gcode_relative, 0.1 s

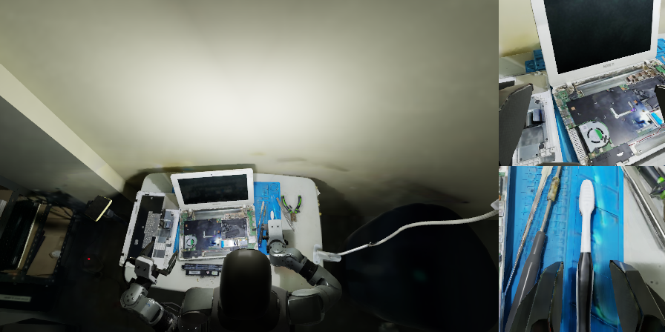R 263 -76 42, 66 4 -75, 8 -100 1, 29. L 153 291 208, 91 -31 -28, -31 -95 3, 82. Camera 13 -5 1187, 42 3 -91, 4 -100 -1

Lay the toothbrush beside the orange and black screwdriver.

T1 G91 G1 X0.0 Y0.3 Z0.1 A0.0 B0.0 C0.0 S28.3
